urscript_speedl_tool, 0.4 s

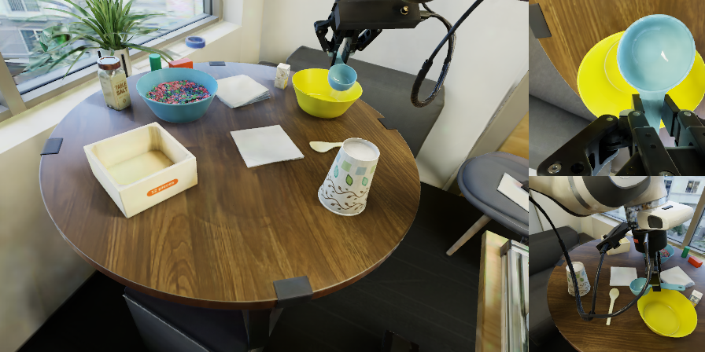R 187 253 673, 6 94 33, -99 9 -8, 22. Camera 400, 6 67 74, 100 -10 0

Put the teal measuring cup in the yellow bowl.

speedl(in_tool([-0.059, -0.034, 0.031, 0.04, -0.07, 0.28]), a=5)
rq_move(255)
